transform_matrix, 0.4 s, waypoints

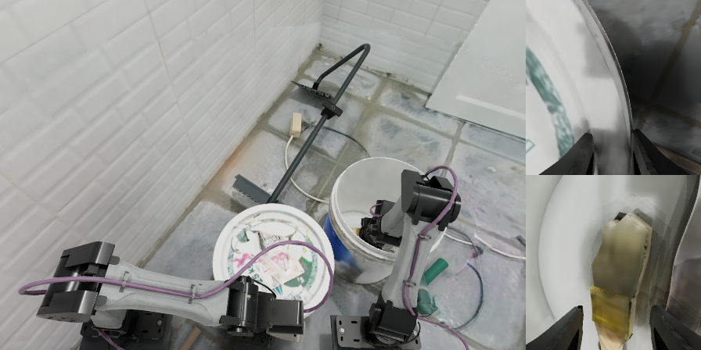R 337 -384 39, 38 -6 -92, -91 11 -39, 44. L 9 -31 289, 10 -18 -98, -98 15 -13, 23. Camera -108 -19 1077, 55 1 -84, 4 -100 2
right matrix: -0.127 -0.915 0.384 0.337 -0.992 0.113 -0.061 -0.384 0.012 -0.388 -0.921 0.039; gripper: 0.044
left matrix: -0.166 -0.981 0.104 0.009 -0.973 0.146 -0.180 -0.031 0.161 -0.131 -0.978 0.289; gripper: 0.023

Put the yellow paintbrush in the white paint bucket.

right matrix: -0.113 -0.917 0.383 0.337 -0.993 0.098 -0.058 -0.384 0.016 -0.387 -0.922 0.079; gripper: 0.045
left matrix: -0.160 -0.982 0.102 0.009 -0.975 0.141 -0.172 -0.030 0.154 -0.127 -0.980 0.288; gripper: 0.000
